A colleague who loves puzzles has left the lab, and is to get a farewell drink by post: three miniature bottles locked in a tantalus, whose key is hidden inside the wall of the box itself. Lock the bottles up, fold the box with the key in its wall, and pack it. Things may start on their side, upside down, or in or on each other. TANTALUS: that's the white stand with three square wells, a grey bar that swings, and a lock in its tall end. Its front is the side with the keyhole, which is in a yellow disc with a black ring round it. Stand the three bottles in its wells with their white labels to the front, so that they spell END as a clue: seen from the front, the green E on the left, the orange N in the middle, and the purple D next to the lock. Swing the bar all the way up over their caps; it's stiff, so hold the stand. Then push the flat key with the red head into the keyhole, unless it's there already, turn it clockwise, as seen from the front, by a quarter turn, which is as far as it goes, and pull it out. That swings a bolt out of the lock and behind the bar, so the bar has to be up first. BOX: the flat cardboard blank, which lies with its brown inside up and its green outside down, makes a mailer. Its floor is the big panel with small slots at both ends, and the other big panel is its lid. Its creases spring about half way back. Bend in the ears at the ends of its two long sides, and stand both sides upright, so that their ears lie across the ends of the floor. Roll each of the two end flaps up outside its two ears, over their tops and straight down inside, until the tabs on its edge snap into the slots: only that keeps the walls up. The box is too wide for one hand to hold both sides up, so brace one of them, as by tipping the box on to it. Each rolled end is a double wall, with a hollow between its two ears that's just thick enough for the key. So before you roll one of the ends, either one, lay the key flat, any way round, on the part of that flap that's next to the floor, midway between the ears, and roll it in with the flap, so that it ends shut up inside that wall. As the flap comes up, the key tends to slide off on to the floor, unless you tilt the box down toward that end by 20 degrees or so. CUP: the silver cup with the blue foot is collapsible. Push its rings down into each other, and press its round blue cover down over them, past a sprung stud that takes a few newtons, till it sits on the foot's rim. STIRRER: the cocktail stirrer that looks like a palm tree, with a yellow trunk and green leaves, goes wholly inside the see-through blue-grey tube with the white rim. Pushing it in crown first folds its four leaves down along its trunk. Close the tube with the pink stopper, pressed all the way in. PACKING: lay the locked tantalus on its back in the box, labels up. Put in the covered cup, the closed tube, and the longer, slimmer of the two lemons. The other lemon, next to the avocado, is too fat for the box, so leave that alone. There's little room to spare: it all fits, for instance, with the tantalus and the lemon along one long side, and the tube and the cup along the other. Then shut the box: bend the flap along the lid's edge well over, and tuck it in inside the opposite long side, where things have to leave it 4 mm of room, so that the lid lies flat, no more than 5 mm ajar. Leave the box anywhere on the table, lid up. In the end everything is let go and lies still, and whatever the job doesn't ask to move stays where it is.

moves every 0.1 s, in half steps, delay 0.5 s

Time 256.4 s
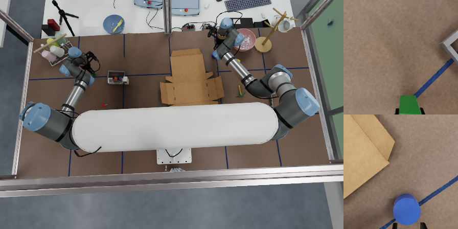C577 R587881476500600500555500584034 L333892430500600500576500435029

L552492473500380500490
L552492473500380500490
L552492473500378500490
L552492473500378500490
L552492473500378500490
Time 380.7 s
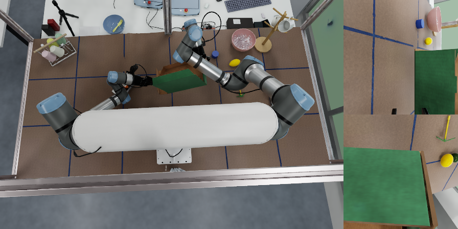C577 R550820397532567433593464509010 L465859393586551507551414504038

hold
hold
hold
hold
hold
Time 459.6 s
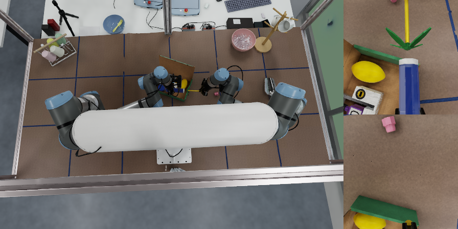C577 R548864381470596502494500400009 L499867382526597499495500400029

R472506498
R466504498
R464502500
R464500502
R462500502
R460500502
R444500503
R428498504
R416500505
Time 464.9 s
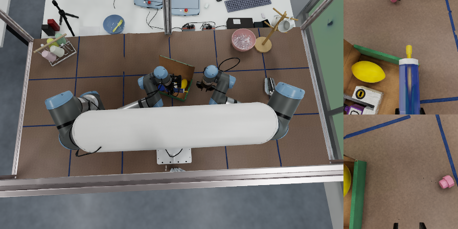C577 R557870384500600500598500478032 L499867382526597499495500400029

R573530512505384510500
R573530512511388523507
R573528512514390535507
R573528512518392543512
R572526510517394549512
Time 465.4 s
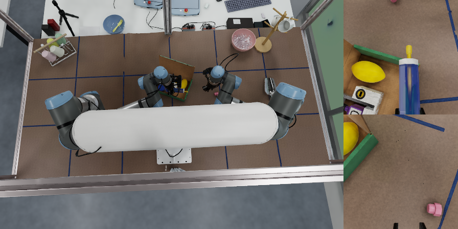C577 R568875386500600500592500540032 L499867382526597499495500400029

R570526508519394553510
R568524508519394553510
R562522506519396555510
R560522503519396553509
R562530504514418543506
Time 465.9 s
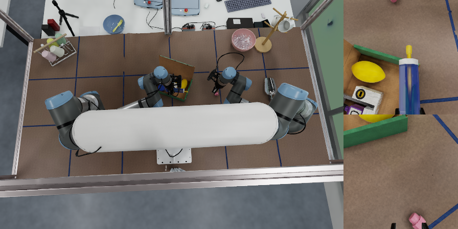C577 R578879388486599502554506584038 L499867382526597499495500400029

R568538506510440533505
R558540505507462520500
R550540507505480512500
R534530504504490506500
R522520503
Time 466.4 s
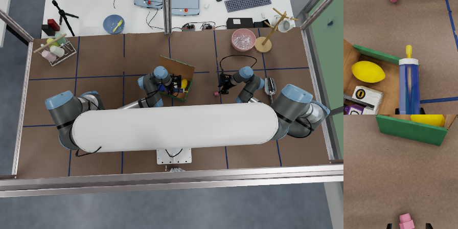C577 R587883389460591496500505600050 L499867382526597499495500400029

R512510503
R506504502
hold
hold
hold
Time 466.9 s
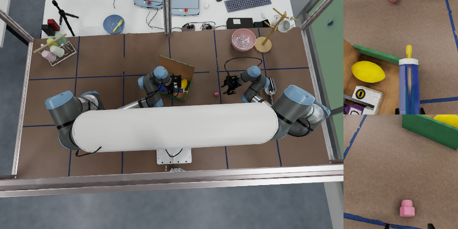C577 R595889390451587490480500598053 L499867382526597499495500400029

hold
hold
R486522499
R474544496
R458570494498502500492
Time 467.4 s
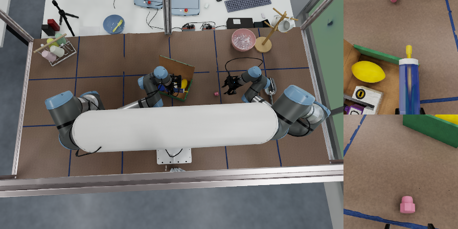C577 R597890390451587490479499598053 L499867382526597499495500400029

R449588489498502500492
R451584489498502500492
R457576489
R468554492
R480534493
R488520495500502500460
R494510496500502500460
R496506498500500500460
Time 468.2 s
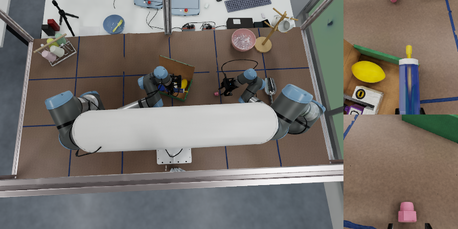C577 R591899389451586490480500598046 L499867382526597499495500400029

R498504498
R498502498500500500470
R500502498500500500472
R500502498500500498471
R502502498500500498471
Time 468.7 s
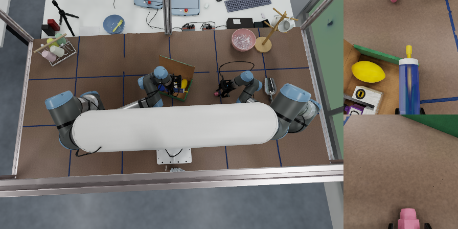C577 R588904389451586490480500598038 L499867382526597499495500400029

hold
R502502498
R504502498
R504502498
R504502498
R504502498
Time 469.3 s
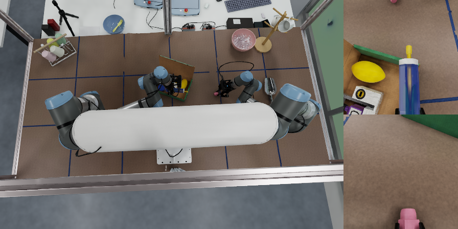C577 R588905389450586490480500598028 L499867382526597499495500400029

R504502498
R504502498
R504502498
R504502498
R504502498
R504502498
R504502498
R504502498
R504502498
R504502498
R504502498
R502472498
R502444498
R494404498
R488370497
R474366494
R462368492
R437382486500508500490
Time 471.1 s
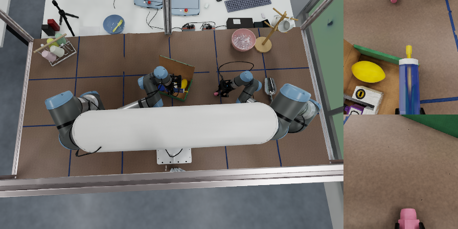C577 R587904388451587490480500598028 L499867382526597499495500400029

R413394481500514500490
R377410475498524500490
R348422467498530500490
R324430464498534502490
R308436461500536502490
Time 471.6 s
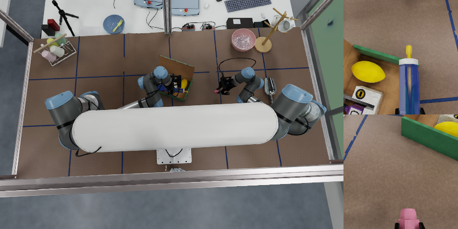C577 R584888388451587490480500598028 L499867382526597499495500400029

R312448467500530502490
R319458473500524502490
R351470481500516500490
R380480489500510500490
R420488495
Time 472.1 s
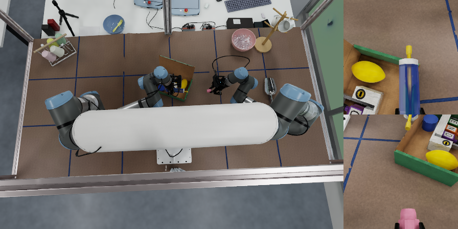C577 R566875384450587496492500600028 L499867382526597499495500400029

R452492497
R474494498
R488496499
R494498500
hold
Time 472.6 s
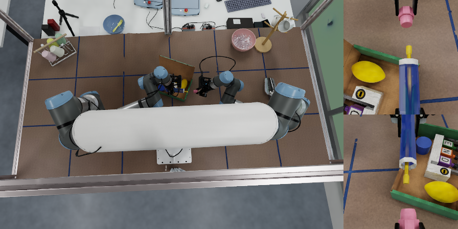C577 R541869381450586501504500600028 L499867382526597499495500400029

hold
hold
hold
hold
R486498501
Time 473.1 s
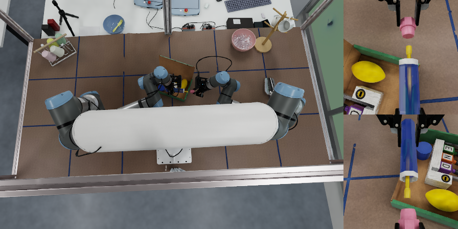C577 R536869380450587502505500600028 L499867382526597499495500400029

R472498504
R460496504
R454496503
R456496503
R458494504
R464494504
R468492502
R472494502
R476498501
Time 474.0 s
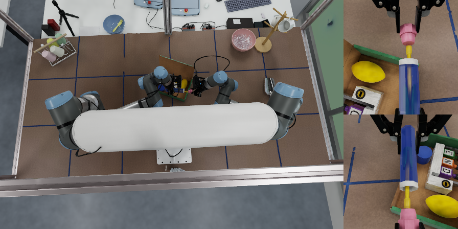C577 R532868381450586502504500600028 L499867382526597499495500400029

R476500503
R476502503
R478502503
R478502501
R480502501
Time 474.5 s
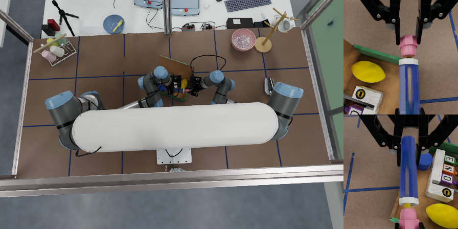C577 R526866381450586502504500600028 L499867382526597499495500400029

R482502501
R486502501
R490502499
R494502500
R496502500
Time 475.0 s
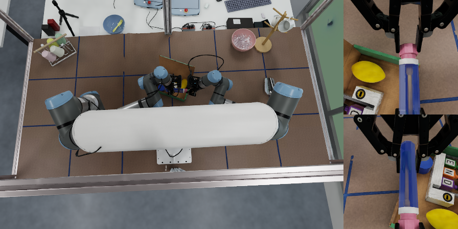C577 R523866381450587502505500600028 L499867382526597499495500400029

hold
hold
hold
hold
R494500500
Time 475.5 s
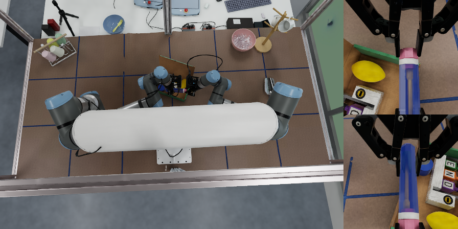C577 R521866381450587502505500600028 L499867383526597499495500400029

R492500500
R492500500
R494500500
R494500498
R494500498
R494500498 L504498498
R494500498 L504498498
R494498498 L504498498
R496498498 L504498498
R496498498 L504498498
R496498498 L504498498
R496498498 L504498498
R496498498 L504498498
R496498498 L504498498
R496498498 L504498498
R496498498 L504498498
R496498498500498502518 L504498498
R496498498500498502518 L504498498
R496498498500498502518 L504498498
R496498498500498502518 L504498498
R498502500500500500511
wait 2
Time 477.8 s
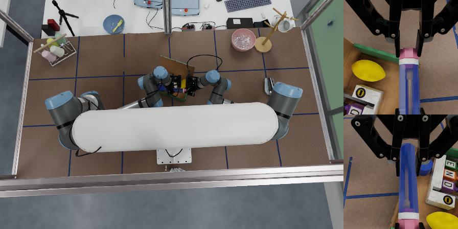C577 R521867382450587502505500600028 L499868383525597499495500400029

hold
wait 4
R526488500
R554476497
R586460503504500504500
R610446508508498508500
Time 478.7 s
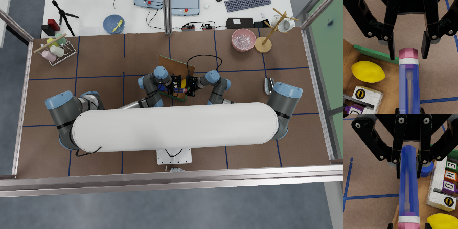C577 R520867381450586502504500600046 L499867382526597499495500400029

R621428529524496527500
R628414545541494544500
R632400566557494561500
R640388578568492574500
R645382587574492578500 L492500502500482500490
R649378587575492583500 L484500503498464500490
R636388578568494574500 L470500504500436500490
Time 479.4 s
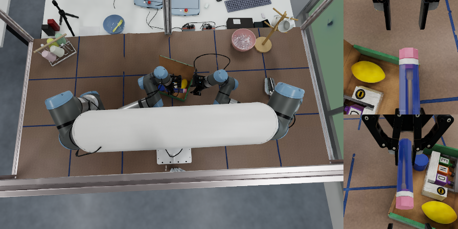C577 R532861383446584505504497600046 L499867382526597499495500400029

R622400567560494568500 L458502504498412500490
R591422551547496553500 L454504503500394500490
R562444540538496540500 L454506503500384500490
R520460533525498525500 L462510504500380500490
R490474531515498515500 L470514504500378500490
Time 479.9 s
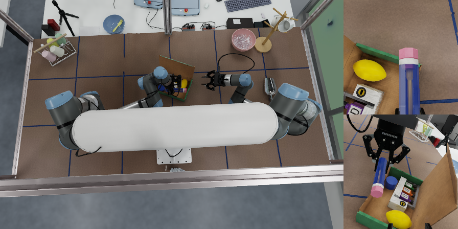C577 R551845395420554526507466594046 L499867383526597500501500400029

R468482530508500508500 L480518505500376500490
R454488529504500504500 L490522505500376500490
R463492522 L500526504500376500490
R473496514 L510526505500376500490
R484500507 L516530505500376500490
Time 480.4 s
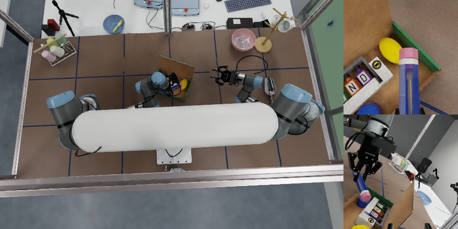C577 R563835403409524533517448584046 L493868383522597513552500414029

R492500504 L520532505500376500490
L524532505502376500490
L528534508502376500490
L534534508502376502490
L537534510502376502490
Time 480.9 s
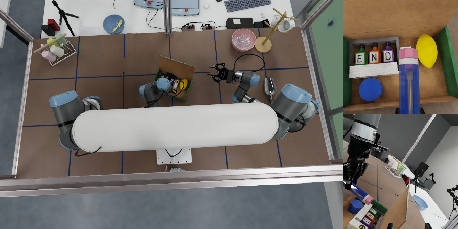C577 R558833406408521534518446582046 L492871384510597524593500463029

L541534510500374502490
L543532511500374502490
L543532511500376500490
L541530514500378502490
L539534520502398502490
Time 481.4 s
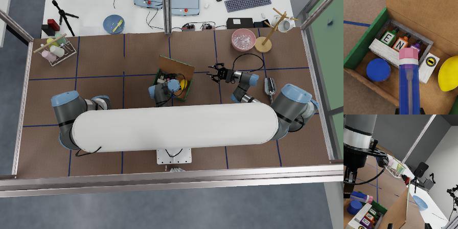C577 R557833407408521534518446582046 L495876385493597525596500527029

L537538524502418502490
L528540528502446502490
L522542531500468500490
L515532525500482500490
L509522519500492500490
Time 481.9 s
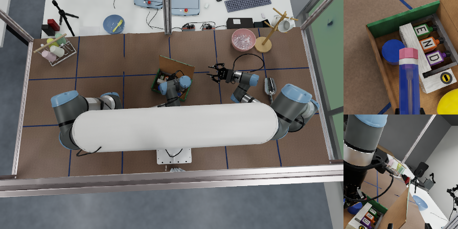C577 R557833407408521534518446582046 L502881386480597515561500580029

L503512512
L502506506
L500502504
hold
hold
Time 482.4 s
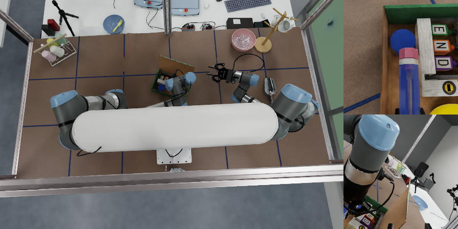C577 R557833407408521534518446582046 L506887390475596509536500593029

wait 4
L500518496
L498536494
L498562494
L498584492
L494588492
L494584494
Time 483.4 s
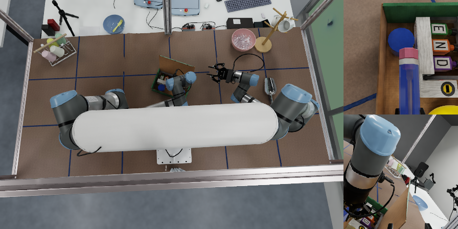C577 R557833407408521534518446582046 L506888391475596509535500594029

L494570494
L494556494
L496540494
L496528496
L496518496500500500514
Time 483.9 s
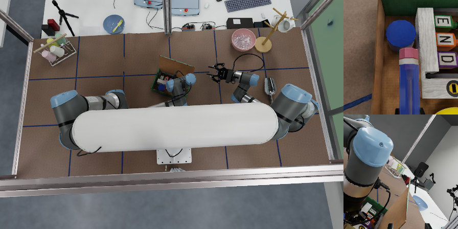C577 R557833407408521534518446582046 L507896391476597509535500594029

L496512496500500500506
L496508496500500500506
L496508496500500500506
L496506496500500502506
L496506494
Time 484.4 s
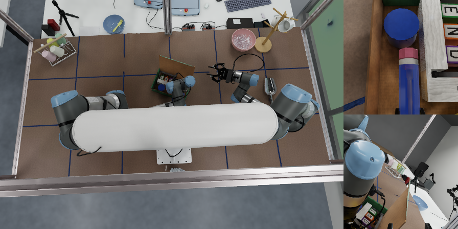C577 R557833407408521534518446582046 L507903391476597509535500594029

L498502496
hold
hold
hold
hold
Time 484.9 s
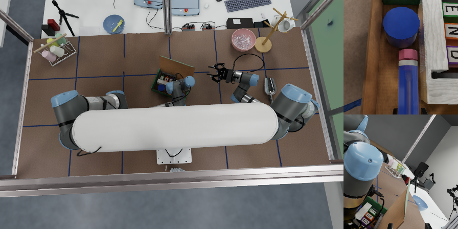C577 R557833407408521534518446582046 L506904390476597510535499594035

hold
hold
hold
hold
hold
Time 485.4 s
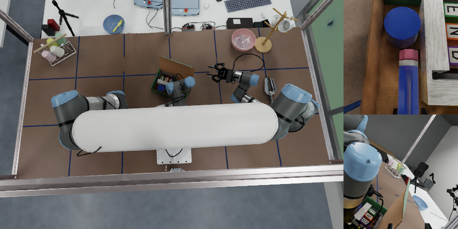C577 R557833407408521534518446582046 L506904390475596509535500594035

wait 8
L500472502
L500446502
L498404502
L498370502
L491356512
L485348523
L471342542
L461334558
L446328567498500496500
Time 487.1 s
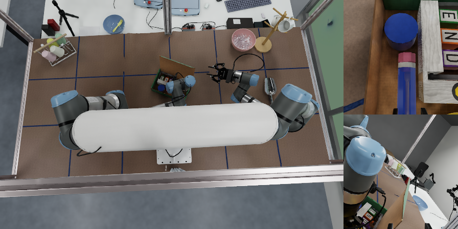C577 R557833407408521534518446582046 L506899390475596510535500594035

L434324570496500492500
L420324565493500484500
L408326559489500475500
L399334550488500469500
L393342544488500467500
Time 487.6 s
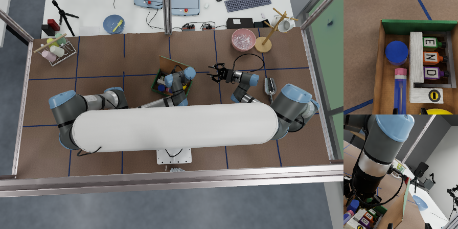C577 R557833407408521534518446582046 L503876395475596510535500594035

L403362542488500467500
L415380545488500469500
R475506509 L433404558491500477520
R451512517 L446424571493500486519
R420518529 L461446592496500492540
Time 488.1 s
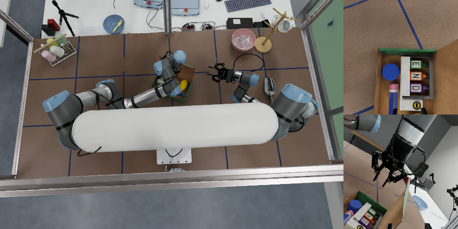C577 R557833407408521534518446582046 L492849405484599506535500594035

R398522538 L472462609498500496540
R402522536 L484472601500500498540
R412520533 L489482589500500498530
R438514524 L492488562500500500521
R461508516 L496494538500500500509
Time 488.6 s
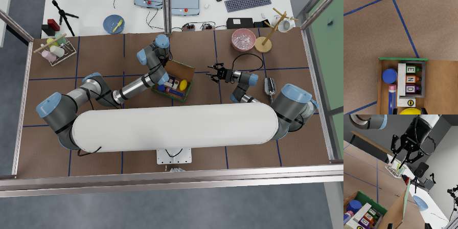C577 R555833407408521533518446582046 L481832413498600500535500594040

R479504509 L497498520
R490502505 L499500510
R494500502 L500500506
R498500502
hold
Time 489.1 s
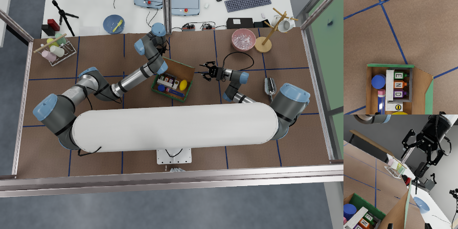C577 R542836412408521533518446582046 L478828427500600500535500594083

hold
hold
hold
R480504505498502502489
R457510510494506504489
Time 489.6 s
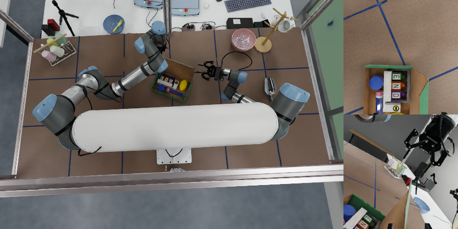C577 R540837413408521533518446582046 L478828429500600500535500594085

R443512515492508504483
R433514518492508504483
R437514518494506502488
R441514519496504502489
R455514511512498495489
R470512504527494490489
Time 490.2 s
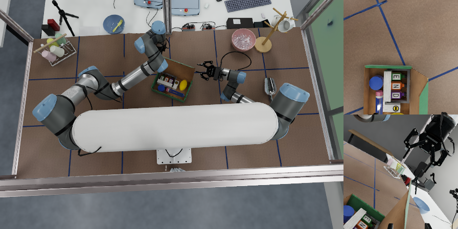C577 R538837414408521534519447583041 L478828429500600500535500594085

R480516495551488479485
R487518487572484470486
R489520483586480465490
R491524483594478461491
R495526486601476460500
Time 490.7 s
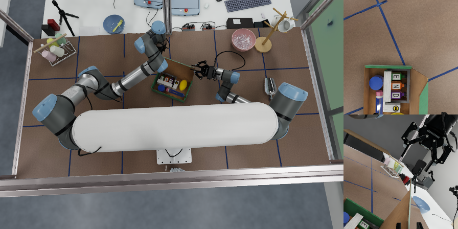C577 R529839416409521536521448583024 L478827429500600500535500594085

R497528486603476458500
R499528490599478460500
R498528492592478463500
R500524494576482470500
R500520496560486475500
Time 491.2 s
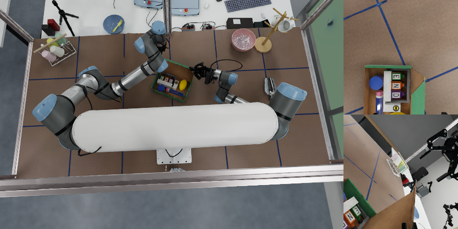C577 R526842415409521536505420560009 L478827429500600500535500594085

R502508496527494490506
R504500496498500500506
R508492494479504509511
R512488493469508512511
R533482486469506512505
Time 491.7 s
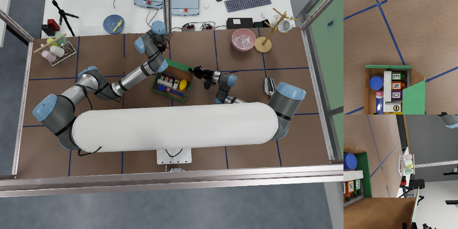C577 R526846414409521536483402514009 L478827429500600500535500594085

R551478481473506510505
R561478478477504509500
R566478476484504507500
R549482481488502505500
R535488488494502504500
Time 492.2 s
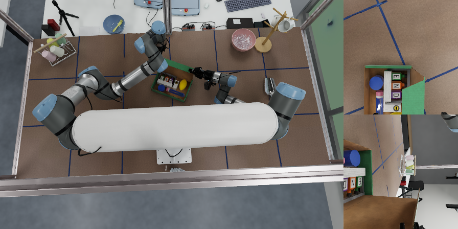C577 R527846413409521536482402513017 L478827429500600500535500594085

R520492493
R512494497
R506496498
R504496498
R504496500
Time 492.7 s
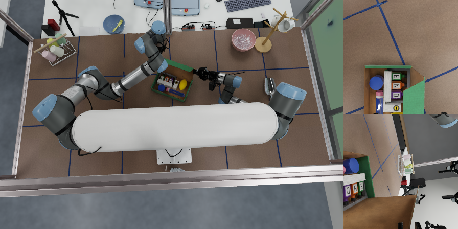C577 R534843410409521536487404524020 L478827429500600500535500594085

hold
hold
hold
hold
hold
